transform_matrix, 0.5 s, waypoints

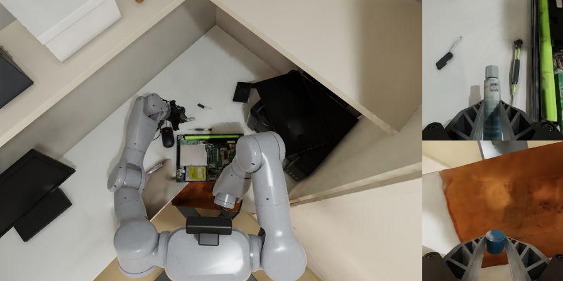R 220 -77 -5, 16 -5 -99, 25 97 -1, 19. L 547 136 63, 14 -51 -85, -98 -20 -5, 14. Camera 67 0 1232, 31 1 -95, 4 -100 1
right matrix: -0.954 0.252 0.160 0.220 0.247 0.968 -0.051 -0.077 -0.168 -0.009 -0.986 -0.005; gripper: 0.019
left matrix: 0.144 -0.979 0.145 0.547 -0.834 -0.199 -0.514 0.136 0.532 -0.047 -0.845 0.063; gripper: 0.014

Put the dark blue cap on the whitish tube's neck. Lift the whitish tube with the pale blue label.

right matrix: -0.998 -0.053 0.023 0.251 -0.047 0.978 0.201 -0.038 -0.034 0.200 -0.979 0.064; gripper: 0.000
left matrix: -0.392 -0.920 -0.003 0.456 -0.677 0.291 -0.676 0.118 0.622 -0.263 -0.737 0.086; gripper: 0.000
